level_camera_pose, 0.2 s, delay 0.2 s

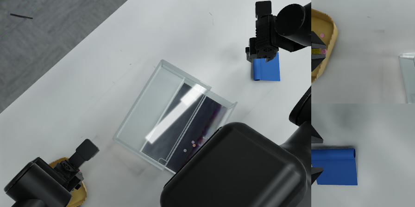R 357 942 314, 25 97 -1, 97 -25 -3, 40. L -253 923 -76, -1 100 1, 73 1 -68, 9. Camera 1030, 0 99 16, 100 0 0
R589735328525597499597475497040 L437731231499600501573501432009

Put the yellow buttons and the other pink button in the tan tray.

R589735329525597499597475496040 L426740224500600501576500435000
